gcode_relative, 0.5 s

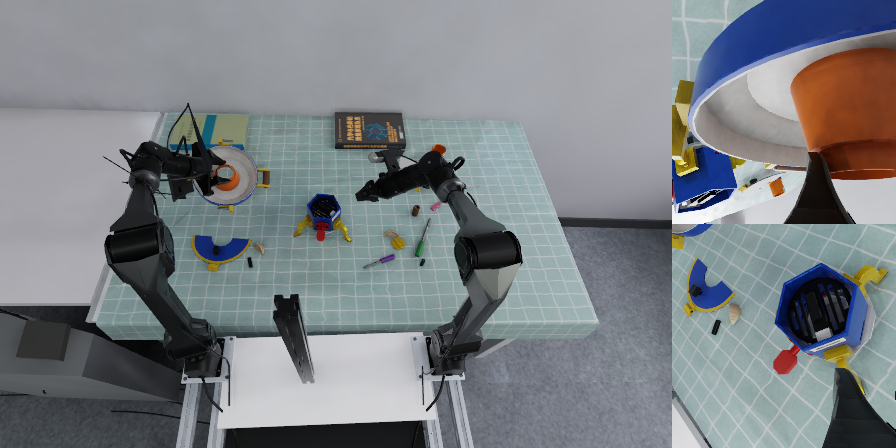R 369 -99 198, 20 66 -73, 55 -69 -47, 27. L 446 291 195, 46 -48 -74, 89 27 38, 47. Camera -194 -8 968, 52 -2 -85, -1 -100 2

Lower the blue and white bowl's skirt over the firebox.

T1 G91 G1 X1.8 Y-35.8 Z-10.9 A12.0 B8.8 C-8.1 S27.4
T2 G91 G1 X-34.6 Y-19.9 Z28.6 A11.2 B-6.0 C-15.6 S1.7
